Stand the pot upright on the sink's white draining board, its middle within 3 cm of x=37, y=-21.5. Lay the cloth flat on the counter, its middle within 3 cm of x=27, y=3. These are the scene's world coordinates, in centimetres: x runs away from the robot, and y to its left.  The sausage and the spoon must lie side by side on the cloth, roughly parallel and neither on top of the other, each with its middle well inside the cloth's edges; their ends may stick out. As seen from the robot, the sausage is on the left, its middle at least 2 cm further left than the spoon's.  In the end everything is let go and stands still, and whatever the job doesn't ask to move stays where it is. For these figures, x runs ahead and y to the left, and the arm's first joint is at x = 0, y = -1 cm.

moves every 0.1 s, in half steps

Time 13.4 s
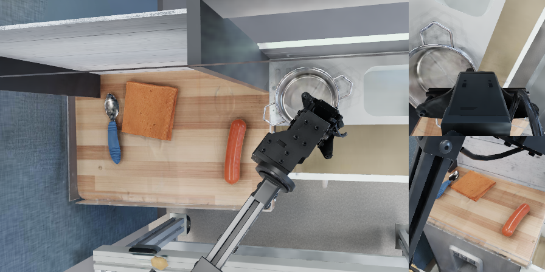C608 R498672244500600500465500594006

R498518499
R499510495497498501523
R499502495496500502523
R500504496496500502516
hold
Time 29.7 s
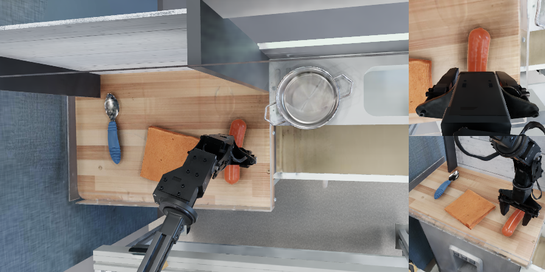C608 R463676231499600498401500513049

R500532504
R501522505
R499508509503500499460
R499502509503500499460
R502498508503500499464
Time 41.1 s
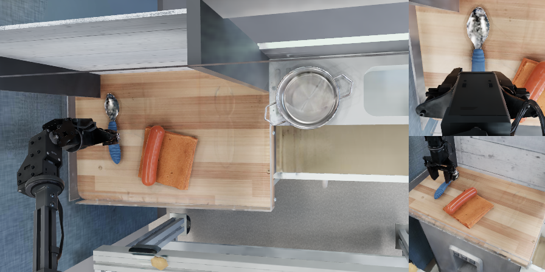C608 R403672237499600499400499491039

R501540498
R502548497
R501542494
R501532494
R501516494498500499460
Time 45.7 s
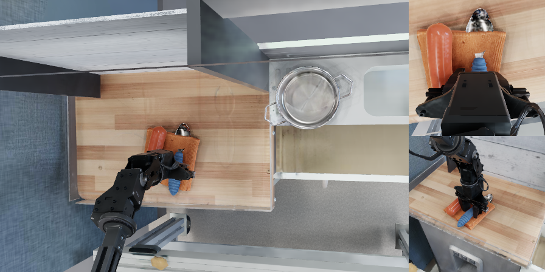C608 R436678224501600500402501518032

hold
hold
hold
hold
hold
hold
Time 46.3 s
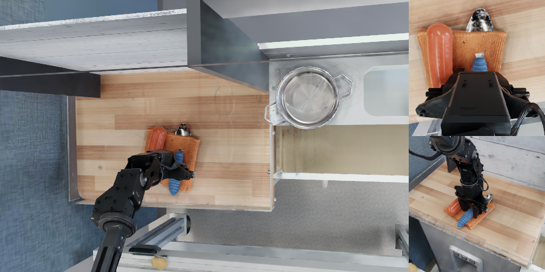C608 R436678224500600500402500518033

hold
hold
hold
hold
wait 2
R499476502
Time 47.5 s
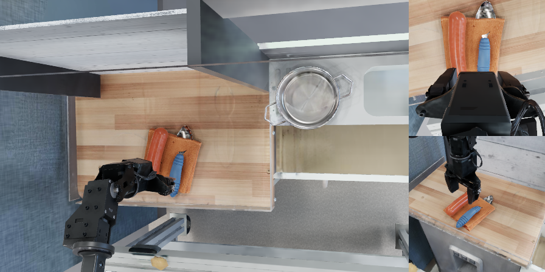C608 R432660220499600496402500522055

R459432467505496499500
R468456475505494499500
R486482488503496499500
R498498499
R505502503
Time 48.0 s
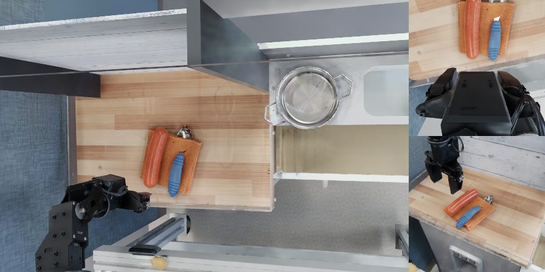C608 R426653216498600497402499521055

R503500502
R503498502
R504500500
R504500500
hold
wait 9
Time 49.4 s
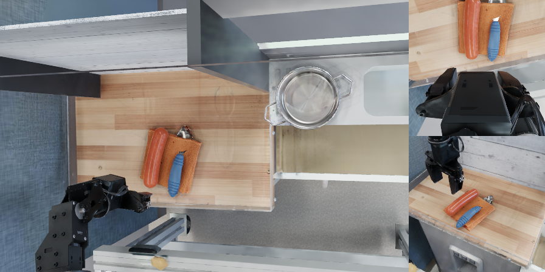C608 R426653216499600497402499520055

hold
hold
hold
hold
hold
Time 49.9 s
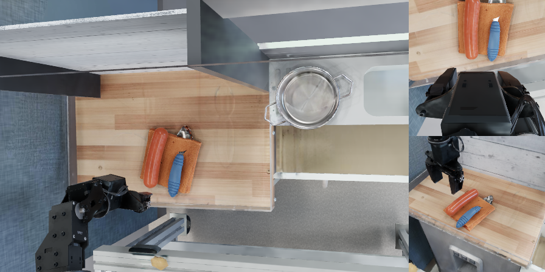C608 R426653216499600497402500520055

done
